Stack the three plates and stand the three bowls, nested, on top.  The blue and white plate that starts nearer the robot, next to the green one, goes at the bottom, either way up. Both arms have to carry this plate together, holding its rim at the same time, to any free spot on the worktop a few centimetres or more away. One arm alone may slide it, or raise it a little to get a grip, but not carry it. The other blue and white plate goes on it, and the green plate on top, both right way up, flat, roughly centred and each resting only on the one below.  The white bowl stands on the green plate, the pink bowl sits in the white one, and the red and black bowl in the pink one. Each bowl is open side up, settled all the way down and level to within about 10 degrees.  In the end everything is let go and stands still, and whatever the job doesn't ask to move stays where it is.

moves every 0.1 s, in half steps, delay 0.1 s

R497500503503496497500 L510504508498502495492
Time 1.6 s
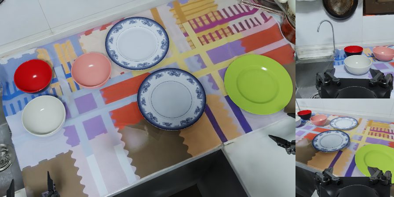C565 R590719330441559555568500573090e609696203 L425718295476527593597501524089e466696141

R492500505509492493500 L520508514494504487492
R484502509515486489493e527474485 L540512530491508477476
R477502510521480484493e538464480 L553516542490510470480e465528540
R483508500511486487495 L534506530494506481487e458514525
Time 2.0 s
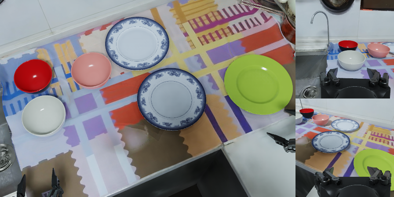C565 R588718332441557556561486578085e611694202 L433721300486537592597487520066e464699145

R482504502512486490493 L532510527494506483477
R477502509521480484494e526474493 L549520534489508472480
R485504507512486490495e531470492 L536510529493506478486e466516534
R482508502511486489493 L534510530493506478482e453514533
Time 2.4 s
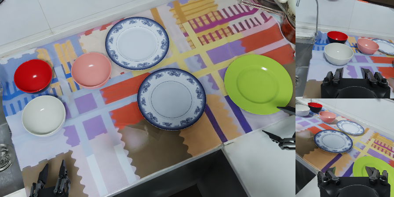C565 R585719333439556556551474582078e615691201 L440723306496543590595473517045e459703153

R479504509519482484494 L547522535487510473485
R483502506515486489500 L534512530492508482490
R482500508515486489493e514490503 L532512529493506480500
R479502511521482484494e515490506 L548522536488508470500e406494543
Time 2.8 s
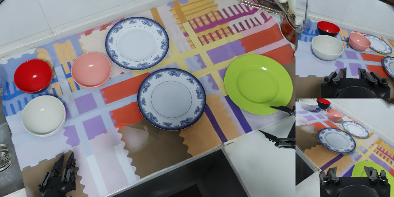C565 R582719335439555557540459582071e618689201 L449727311509549587589457515030e449705161

R481504504512486490500 L532516527491508484500
R483502506512486490494 L531518527491508484500
R479502511521480484494 L549522534489510472500e446498552
R484502509515486489500 L530516529492506482500
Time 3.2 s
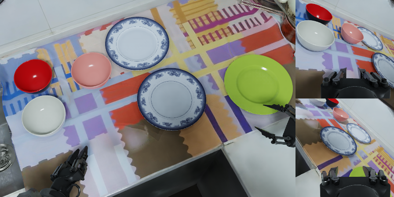C565 R578720336437554556525445580063e619688202 L458730318524551582581443512030e437705169

R484502509512488490493 L530520529490506481500
R479500511521482484494 L548522536488508470500e463500557
R482500508515486489500 L530516529493506480500e458492544
R482502508514486490493 L528520528492506482500
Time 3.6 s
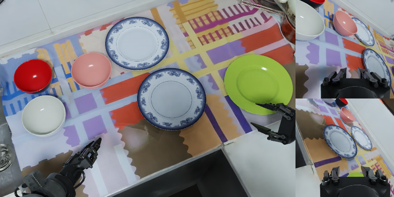C565 R575720338437553556512435575057e620689204 L466733324536552578572432512030e430705179

R479502511520480486494 L547522535487510473500
R484502509514486490500 L534516528491506479500e470492546
R483500511515488489493 L528520528492506482500
R479502511521482484494 L545526532487510473500
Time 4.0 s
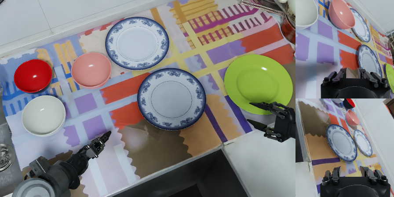C565 R572721340436552556498426567050e620690207 L474736329548550572560421514030e426704189

R480500507514486490500 L534518528491506479500e477490549
R484500509514486490494 L529520530492504482500
R480500512518482486494 L542522531488508474500
R483500511514488490500e520488514 L534516528491506479500e480486552
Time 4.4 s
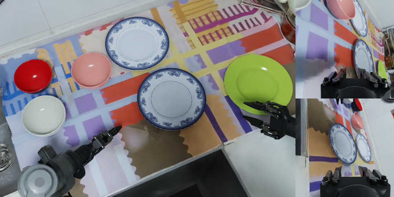C565 R569721342434552554483419557042e621690209 L484738335562544565545412517030e423703199

R484500509512488492493e526482510 L521520523491504484500e478484547
R487508501511486487494 L526518521491506484500
R486504503512488490500 L524518520492506486500
R487500506509492493500e525478507 L519512518494504487500e486484537
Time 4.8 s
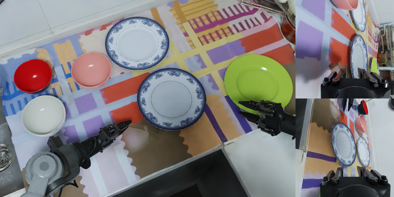C565 R566721343433551554473416547036e624688211 L489741340569540561535409520030e421701208

R492500503506494496500e538466508 L510510512497502492500e480482529
R492506499507490492494 L507512509498502495500
R489506500507490492494 L510508508496502494500
R488502504509492493500e531470514 L510506508496502494500e482482525
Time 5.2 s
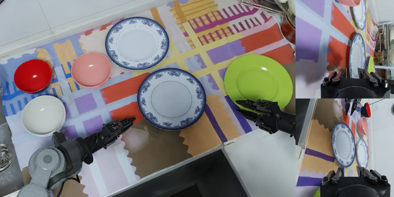C565 R565721344432551553468415541031e628685213 L492743342572537559530407522030e419699213

R489500506509492493500e541458516 L508504507498502495500e473474526
R491510496505490491500 L502510505
R494506498504494495500 L503508503498500499500
R493504502504494495500e533464515 Le479480516
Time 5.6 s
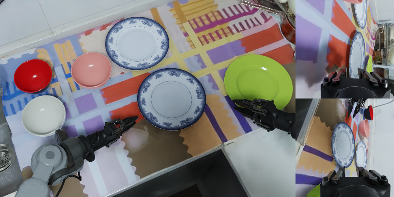C565 R563721345432551553462414534030e633680215 L493743343573536557528407522030e416696217

R490500505508492495500e541452522 Le469472518
R493508497505492493500 L496502499
R498510495
R501504498e510484506 Le493492506
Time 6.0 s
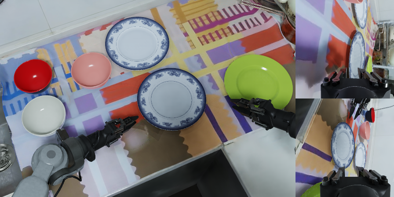C565 R562721346431550553459414529030e637675217 L493743343574536558528407523030e413693219

Re510486506 Le493492506
R499504497
hold
hold
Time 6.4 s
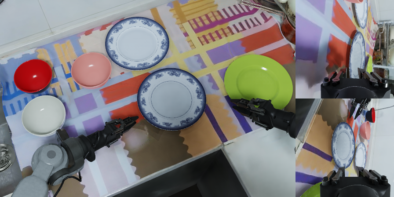C565 R562721346431550552459414529030e639673218 L493743343573536558528407523030e413692219

hold
R504502500e506492502
R519504501499502497500e514478503
R537510504498504495500e526458506
R553510507498504493500e536438512
R565512510499504491500e542418520
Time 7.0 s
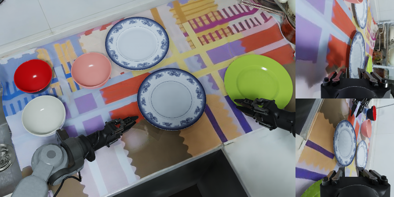C565 R567722347433552554458414531030e643665220 L493743343573536558528407523030e412692219

R569510516500502489500e546404530
R566510519501500487500e544392547
R555508523501498487500e538388562
R536512522502494488500e530390578
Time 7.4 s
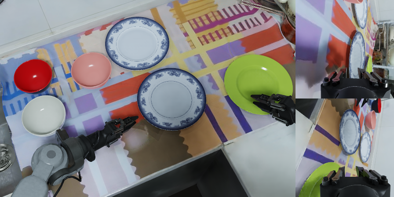C565 R580722351437554556454416530030e650647228 L493743343573536558528407523030e412692219

R516514525504492491500e518398593
R493524523502488494500e509412606
R469532518503484499500e496430616
R450540509501482503500e486452621
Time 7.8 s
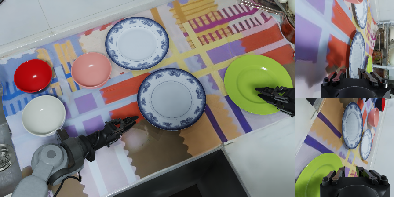C565 R580723358435553555451416523030e652631246 L493743343573536558528407523030e412692219

R434550498500482506500e478474618
R423558488498484510500e472496611
R418562475498484512500e470514602
R419562465497486514500e469528587
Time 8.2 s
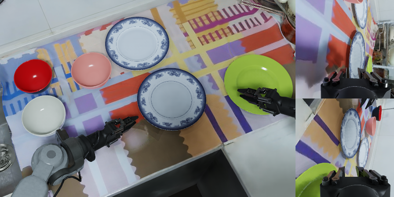C565 R566731358426546549455412516030e648627266 L493743343573536558528407523030e412692219

R428560460496488516500e471538570
R436556454496490516500e472544556
R449546461497494514500e478540541
R461534468496496509500e483532528
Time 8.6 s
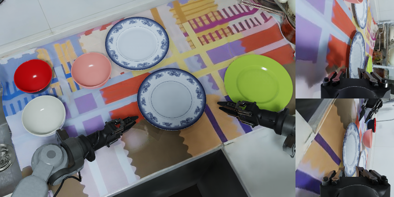C565 R554741351419538544465408515030e643633278 L493743343573536558528407523030e412692219

R478520479498498506500e491520514
R490506492e496508505
hold
hold
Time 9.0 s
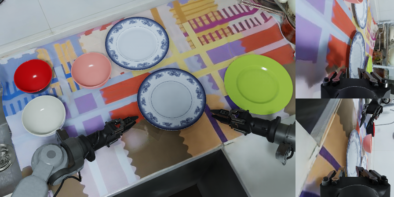C565 R551743348417537543467407516030e642637281 L493743343573536558528407523030e413692220

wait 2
R491508507 L510508506
R482518513 L522516510
R466526515 L535524515
R459528518 L540528519e514494542
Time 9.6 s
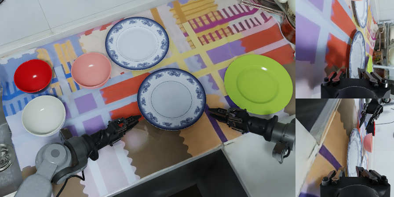C565 R548746350418536543467407515030e640639283 L497745345573536558528407522030e415693223

R452518518 L539520526e510488547
R454508521 L535512526
R463504518 L528506521
R472504513 L521506517
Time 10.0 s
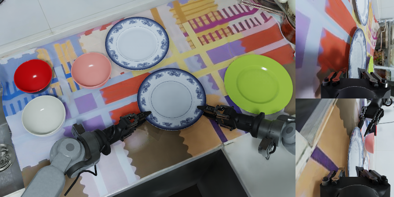C565 R540748354417536543467407515030e637643287 L505747350574535558527406522030e417692229

R485502505498500499470 L509506510500500500470e498486523
R496502500498500499470 L503502503500500500470e488482519
R498494499500500500481 L496500499499500502481
R501496498500498500494 L499498497499502502495
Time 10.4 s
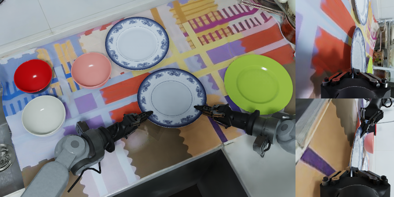C565 R538748355417536543467407516007e636644288 L506747351574535558527406522006e417690232

R501484498500498500494 L500486500499502502495
R501474498501500498494 L500476500499500502495
R500462500 L500464500e477478504
R499454502 L499458502e474474507
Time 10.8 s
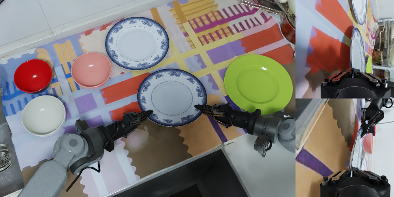C565 R538744355417537543467407516006e638642286 L506743351574536558527407523006e415689232

R501470503 L502472501
R502488501 L503492499
hold
hold
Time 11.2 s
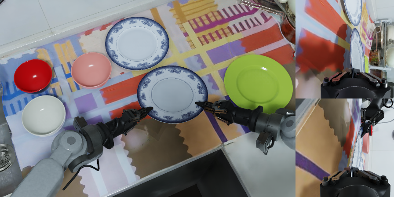C565 R538740355417536543467407516006e639639285 L506739351574535558527406523006e412686232

hold
R488498487 L489500485
R476496474 L474498473
R461496457 L461498457
R453498448 L456500447
R454500446 L454502446
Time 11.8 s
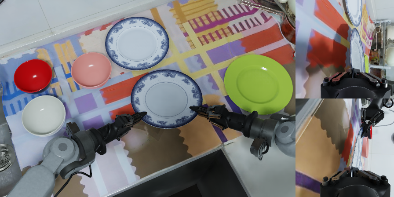C565 R531739348417536543467407515006e639640285 L499738344573535558527406522006e407684226

R458510452 L460512453e467478464
R464518459 L464518459e474480473
R470520465 L470522465
R477516472 L477518472
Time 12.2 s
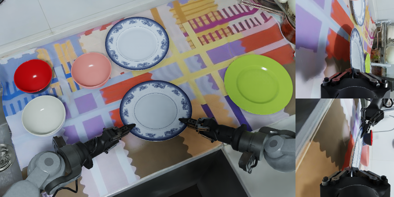C565 R523741340417536543467407515006e638642286 L491740336573535558527406522006e402681219

R486512482 L487514482
R492516488 L492516488
R495518492 L495520492e495490507
R495520490 L495522490e495490509
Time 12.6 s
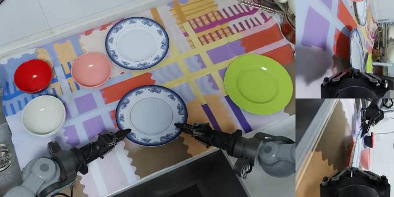C565 R521744337417537543467407515006e637644287 L489743333573535558527406522006e400680217

R496516494 L494518493
R495514496 L495514496
R495512496 L496514494
R500510496 L498510495
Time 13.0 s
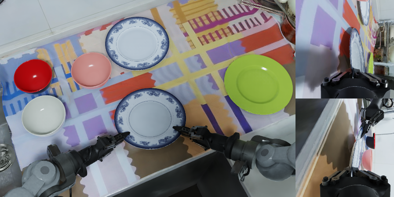C565 R520746336417536543467407515006e636646288 L488745333573535558527406522006e400679218

R501510496 L500512496e498492512
R501514496 L501516496e497490514
R501516496 L501516496
R501514496498500499523 L501514496497502501523
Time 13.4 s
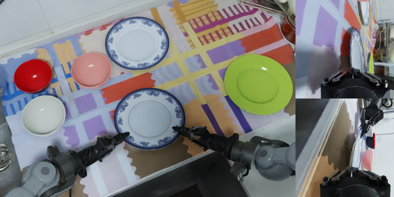C565 R520747337417536543467407515006e635647289 L488746333573535558527406522006e399678219

R501510496498500499523 L501512496497502501523
R501506496498500499518 L501504498500500500518
R501504496498498499505 L499500502500500500505
hold
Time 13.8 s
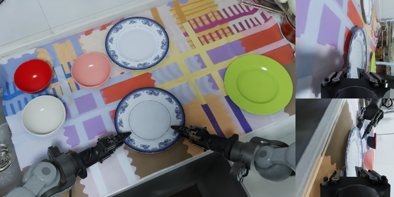C565 R520748336417537542467407516027e635647289 L488748332574536557528407523027e400678220

hold
hold
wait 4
R510498495 L490496492
R519494490 L482494487
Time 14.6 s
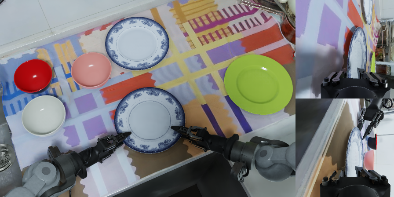C565 R521748336417537542467407515027e635646288 L488748332574536557528407523027e399677219

R540492492 L459488478500498504500
R556490494 L445482470502498507500
R562494524500504500500 L436478482501498515500
R557498547 L440476494500498522500
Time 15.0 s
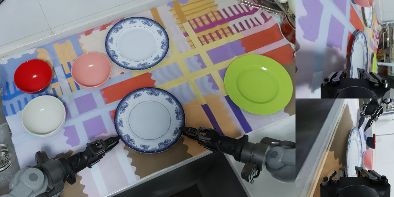C565 R530747336417537542467407516027e638643286 L476746327570541558533409524027e394672213

R547496556 L447468503500498522500
R541492567503504499500 L445472503500496523500
R537492572 L445472505500496523500
R536492574 L443470504500496523500
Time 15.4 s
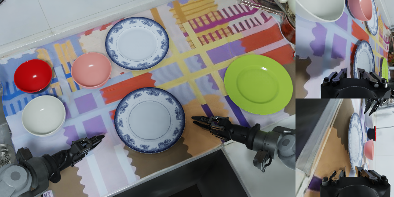C565 R538746347418537543467407517027e639641285 L464742328561553559548416526027e389665209

R522494549 L466480504501498515500
R498494551502504501500 L464480504501498515506
R482494559 L450480502498498523506
R477490572502502501500 L438472506501496526505
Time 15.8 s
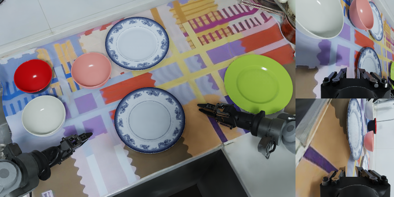C565 R541746357419537544467407518027e637642287 L454738328551562560559424529032e387660207

R472490573502504501500 L444470506501496524500
R463490569 L445476503500496523500
R457490569 L443474504500496523500
R468492550 L464482504501498515500
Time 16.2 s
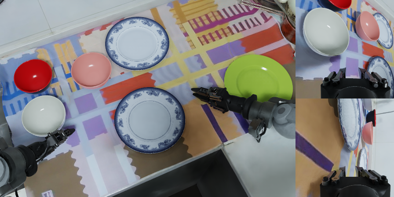C565 R536745371420538546467407518027e633646292 L442733329537570561570436531034e385654205

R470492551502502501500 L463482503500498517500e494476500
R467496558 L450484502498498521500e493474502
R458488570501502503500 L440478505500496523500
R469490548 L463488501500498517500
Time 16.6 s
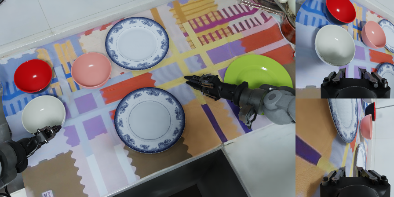C565 R530745382420538547467407519027e628649296 L432730330526575561578447533034e383650205

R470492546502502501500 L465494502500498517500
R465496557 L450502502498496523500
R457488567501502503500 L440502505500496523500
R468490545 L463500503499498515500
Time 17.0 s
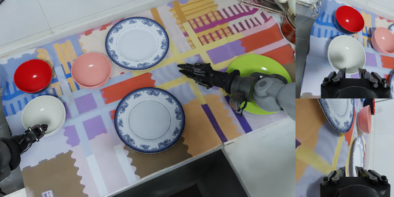C565 R525744393421537549468407519027e623652301 L423729331513578561584459535034e383648205

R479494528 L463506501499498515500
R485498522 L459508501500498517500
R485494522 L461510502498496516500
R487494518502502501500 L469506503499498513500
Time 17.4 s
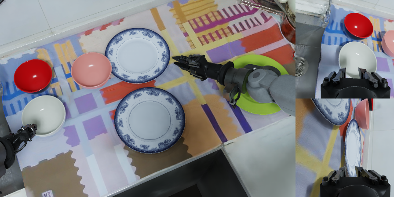C565 R522744397421537549468407519027e619654303 L415731331503580560587469537034e383648205

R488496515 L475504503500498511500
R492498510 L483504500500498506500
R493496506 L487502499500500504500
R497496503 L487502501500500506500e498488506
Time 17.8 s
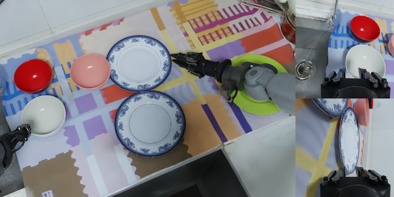C565 R521744399421537549468407518027e617655304 L411731332499580560589473537034e383647206

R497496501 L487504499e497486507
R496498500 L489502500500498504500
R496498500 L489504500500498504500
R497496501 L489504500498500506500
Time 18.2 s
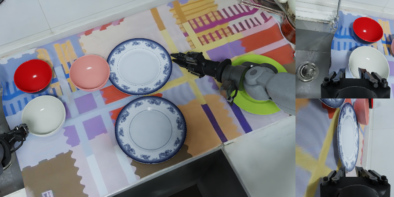C565 R521744399421537550468407518027e617655304 L408732332495580560589477539034e383646207

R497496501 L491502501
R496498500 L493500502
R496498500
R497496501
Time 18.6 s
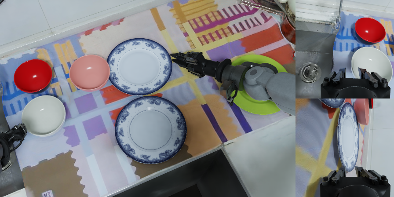C565 R521743399421537550468407518027e618654304 L407732332494580559590478539034e383646207

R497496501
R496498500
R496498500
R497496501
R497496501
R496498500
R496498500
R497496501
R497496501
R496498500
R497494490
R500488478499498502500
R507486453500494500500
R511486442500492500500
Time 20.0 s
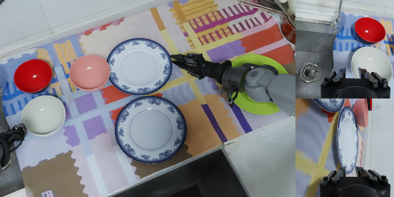C565 R521742394420537548468407517027e620653303 L407732332494580559590478538034e383646207

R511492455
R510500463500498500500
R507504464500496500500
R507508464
